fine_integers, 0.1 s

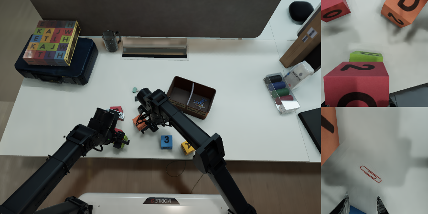R 360 19 42, -2 -2 -100, 67 -74 0, 27. L 285 196 118, 31 -10 -94, -29 -96 0, 44. Camera 55 -1 895, 42 2 -91, 3 -100 0
35983,1942,4188,29202,11323,-376,2678,28475,19628,11750,30168,-4549,5083,4364

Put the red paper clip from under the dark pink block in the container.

36040,1938,4109,26707,16346,-478,2774,28465,19632,11736,30179,-4553,5056,3922
